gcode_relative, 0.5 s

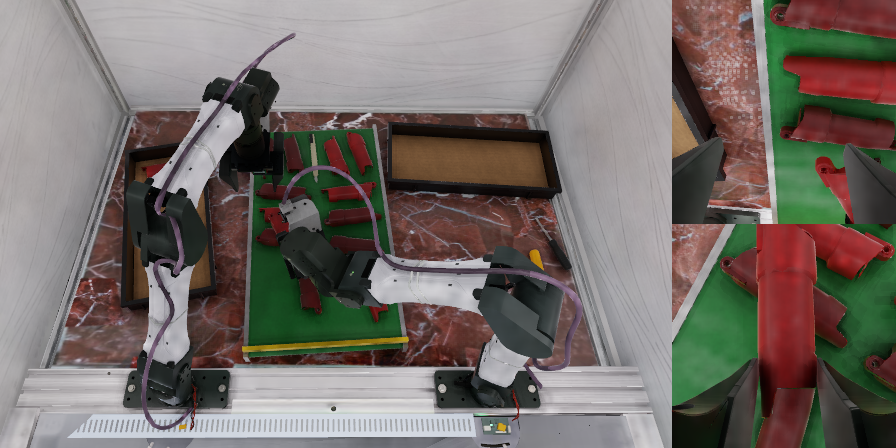R 252 71 121, 75 41 -51, 48 -88 0, 36. L 393 166 154, 17 2 -98, 3 -100 -2, 74. Camera -182 6 952, 51 -1 -86, 0 -100 1

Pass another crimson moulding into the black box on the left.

T1 G91 G1 X-0.2 Y-0.5 Z-0.1 A0.0 B0.0 C0.0 S16.0
T2 G91 G1 X-39.4 Y-40.5 Z-33.7 A-0.9 B-0.9 C16.0 S74.1
